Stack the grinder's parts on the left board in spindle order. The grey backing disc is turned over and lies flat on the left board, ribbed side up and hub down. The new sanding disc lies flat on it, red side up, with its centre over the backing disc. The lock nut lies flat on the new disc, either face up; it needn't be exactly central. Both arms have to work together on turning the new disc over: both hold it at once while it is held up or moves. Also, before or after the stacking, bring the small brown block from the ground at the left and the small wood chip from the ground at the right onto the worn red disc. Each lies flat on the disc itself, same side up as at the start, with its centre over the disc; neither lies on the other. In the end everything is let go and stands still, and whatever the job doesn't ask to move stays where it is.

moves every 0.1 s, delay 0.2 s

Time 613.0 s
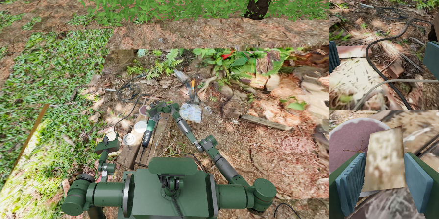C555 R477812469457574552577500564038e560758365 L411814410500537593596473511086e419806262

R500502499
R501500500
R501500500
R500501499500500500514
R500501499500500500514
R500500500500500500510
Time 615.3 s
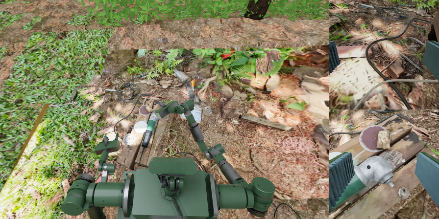C555 R496778445457574552577499564064e575774360 L411814410500537593596473511086e419806262

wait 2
L500502501e500500501
L501507503498502502500e498501504
L503514505496504503500e496503509
L504520508495506504500e495504513
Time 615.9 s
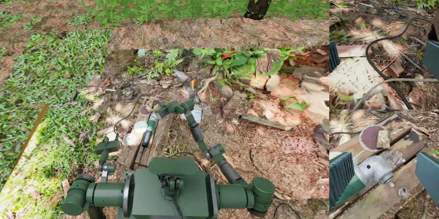C555 R496778445457574552577499564064e575774360 L411814410500537593596473511086e419806262

L504526510493508506500e493504518
L506528512492510506500e492505521
L507530513492512506500e491505524
L508530513492514506500e490504526
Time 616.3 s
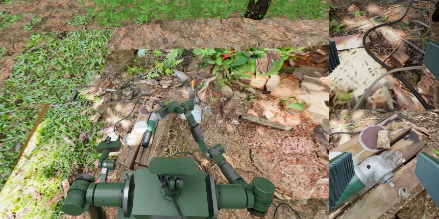C555 R496778445457574552577499564064e575774360 L413823413505545589598481504086e417808266

L508529513493515506500e489504528
L510525513494516505500e489503529
L511522513495518505500e488502531
L511517513496519504500e488501531
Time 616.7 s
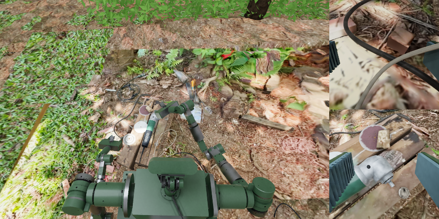C555 R496778445457574552577499564064e575774360 L416837418518556581598490485086e413809277

L511512512498518503500e488500531
L511506512500518502500e489499529
L511502511501518501500e490498528
L510497510502516499500e491497526
